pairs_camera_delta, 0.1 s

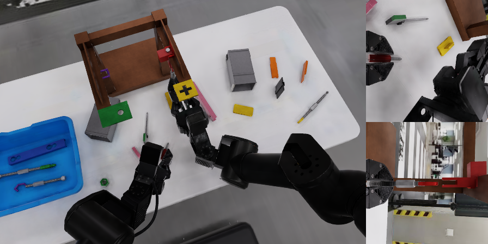R -25 -120 793, -36 -87 35, 93 -35 9, 8. L -59 96 797, 20 -38 90, 95 29 -9, 12. Camera 817, 0 -35 -94

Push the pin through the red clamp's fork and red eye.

R: rotation rx=+0.1 ry=+0.0 rz=+0.0 grip=-8 | L: position x=-2 y=-17 z=-25 rotation rx=+3.6 ry=-2.4 rz=+2.8 grip=-12
